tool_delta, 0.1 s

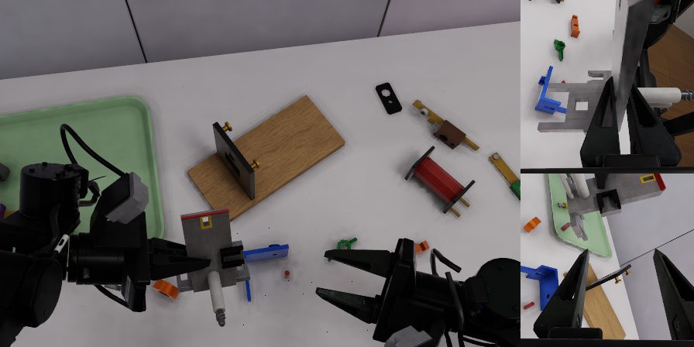R 81 686 145, -96 4 27, 14 -78 61, 51. L -72 703 160, 96 28 6, 19 -49 -85, 8. Camera 912, 0 93 36, 100 0 0

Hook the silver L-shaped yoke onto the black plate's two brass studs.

R507482530507507492498 L500500500500500500492
